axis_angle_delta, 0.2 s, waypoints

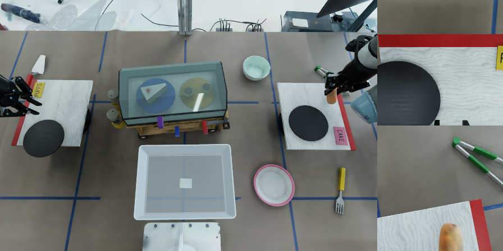R 543 -557 150, 0 -1 -100, -22 -98 1, 30. L 488 482 184, -1 -21 -98, 100 -4 0, 31. Camera 177 -26 811, 35 -1 -94, -2 -100 0

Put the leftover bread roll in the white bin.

right position: 0.1 0.1 1.5; rotation: 0.80 -0.59 -0.03 0.2; gripper: 0.0
left position: 0.0 0.0 0.0; gripper: 3.0
